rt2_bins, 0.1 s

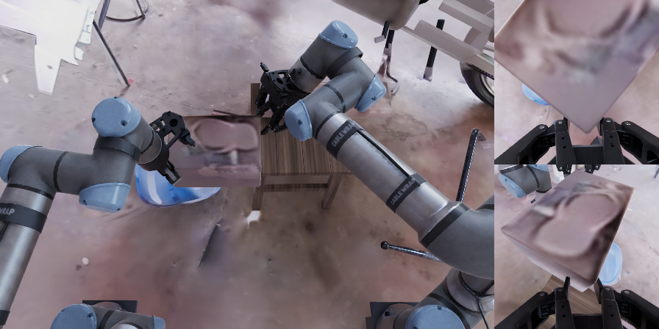R 500 -18 522, -26 55 -80, 86 50 7, 40. L 365 210 525, 9 -10 -99, -75 -66 0, 41. Camera 0 3 1381, 41 1 -91, 1 -100 -1

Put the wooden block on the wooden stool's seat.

0 132 114 127 128 128 128 249 133 115 128 128 128 127 247
